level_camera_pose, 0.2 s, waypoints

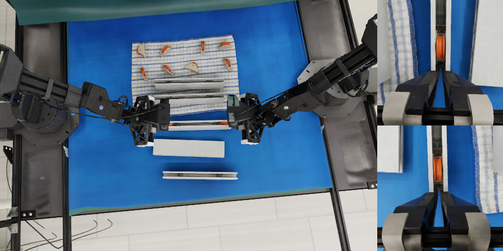R 143 925 207, -46 89 0, 0 0 100, 2. L -106 927 202, 44 90 1, 0 1 -100, 2. Camera 959, -1 98 21, 100 1 0
R536731302454589500500500600002 L473732300544590501500501400002

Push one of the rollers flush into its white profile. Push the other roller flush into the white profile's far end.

R541731302456590500499499600002 L469731300544590501500501400002
